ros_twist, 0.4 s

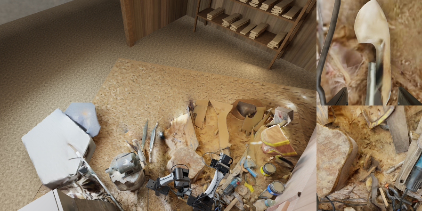R 275 -240 329, 47 -1 -88, -1 -100 0, 98. L 60 -45 -114, -11 -37 -92, -99 -1 13, 45. Camera -429 22 1846, 57 23 -79, 37 -93 0

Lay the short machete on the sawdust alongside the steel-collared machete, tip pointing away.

right_twist: {linear: {x: 0.000, y: 0.000, z: 0.000}, angular: {x: 0.00, y: 0.00, z: 0.00}}
right_gripper: {position: 0.098}
left_twist: {linear: {x: -0.012, y: 0.002, z: -0.026}, angular: {x: 0.01, y: 0.00, z: 0.00}}
left_gripper: {position: 0.046}
